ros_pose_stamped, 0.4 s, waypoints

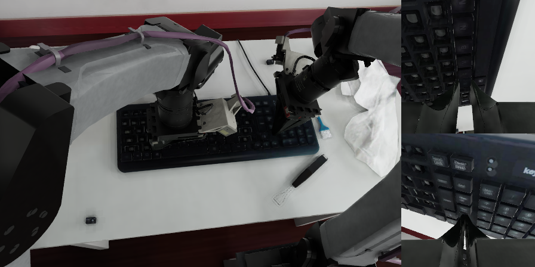R 268 -244 32, 2 34 -94, -3 -94 -34, 0. L 266 2 31, -11 -1 -99, -99 3 11, 14. Camera 45 -1 558, 40 -14 -91, -16 -98 8
right_pose: {position: {x: 0.2682, y: -0.2444, z: 0.0317}, orientation: {x: -0.985, y: 0.015, z: -0.010, w: 0.174}}
right_gripper: {position: 0.0000}
left_pose: {position: {x: 0.2659, y: 0.0024, z: 0.0308}, orientation: {x: 0.695, y: -0.717, z: -0.032, w: 0.043}}
left_gripper: {position: 0.0136}

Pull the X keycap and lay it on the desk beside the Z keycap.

right_pose: {position: {x: 0.2534, y: -0.2440, z: 0.0176}, orientation: {x: -0.985, y: 0.018, z: 0.007, w: 0.172}}
left_pose: {position: {x: 0.2693, y: -0.0010, z: 0.0592}, orientation: {x: 0.694, y: -0.719, z: -0.001, w: 0.042}}
left_gripper: {position: 0.0076}
